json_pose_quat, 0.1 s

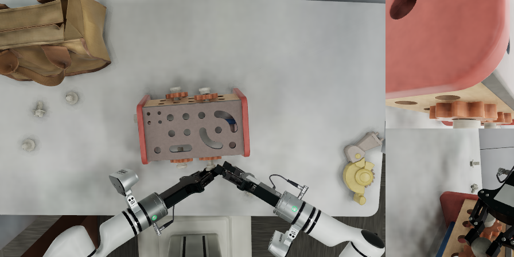R 300 -71 131, 43 83 -36, 11 35 93, 61. L 289 -36 120, 37 -80 -48, 14 -46 88, 25. Camera 489 4 858, -13 0 -99, 0 -100 0
{"right": {"position": [0.300, -0.071, 0.131], "rotation": [0.152, 0.170, 0.808, 0.543], "gripper": 0.061}, "left": {"position": [0.289, -0.036, 0.120], "rotation": [0.496, 0.845, 0.156, 0.127], "gripper": 0.025}}

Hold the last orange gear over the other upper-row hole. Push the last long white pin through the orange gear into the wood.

{"right": {"position": [0.295, -0.081, 0.135], "rotation": [0.152, 0.171, 0.808, 0.543]}, "left": {"gripper": 0.012}}
